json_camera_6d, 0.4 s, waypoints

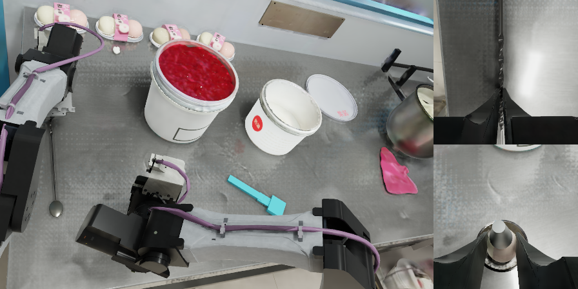R -131 103 701, -3 -52 85, 95 26 20, 31. L -379 -70 785, -48 5 88, 88 -4 48, 4. Camera 704, 38 -55 -74
{"right": {"position": [-0.131, 0.103, 0.701], "rotation": [0.325, -0.814, -0.481, 0.945, 0.261, 0.197], "gripper": 0.031}, "left": {"position": [-0.379, -0.070, 0.785], "rotation": [-0.059, -0.998, 0.023, 0.878, -0.040, 0.477], "gripper": 0.004}}

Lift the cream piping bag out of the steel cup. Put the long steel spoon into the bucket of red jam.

{"right": {"position": [-0.124, 0.094, 0.699], "rotation": [0.350, -0.801, -0.485, 0.936, 0.286, 0.203], "gripper": 0.027}, "left": {"position": [-0.352, -0.108, 0.736], "rotation": [-0.110, -0.988, -0.110, 0.896, -0.146, 0.419], "gripper": 0.000}}
